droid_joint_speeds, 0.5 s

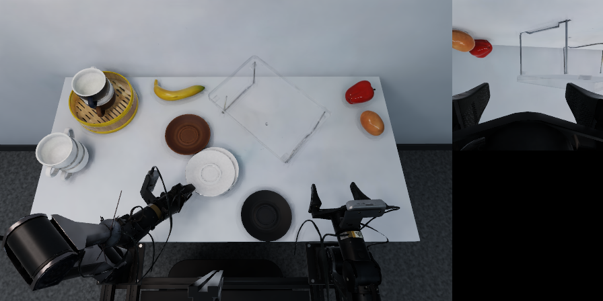R joints 1 1 3 2 19 -5, 180 -292 144, 95 2 -31, -4 100 -4, 100. L joints -44 84 -2 0 -45 -90, 194 112 60, 59 -57 -58, -41 40 -82, 23. Camera -6 -1 881, 37 0 -93, 0 -100 0

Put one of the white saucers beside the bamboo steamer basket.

[0.00, 0.00, 0.00, 0.00, 0.00, 0.00, 0.00, 0.01, 0.31, -0.01, 0.02, -0.39, -0.01, 0.76]
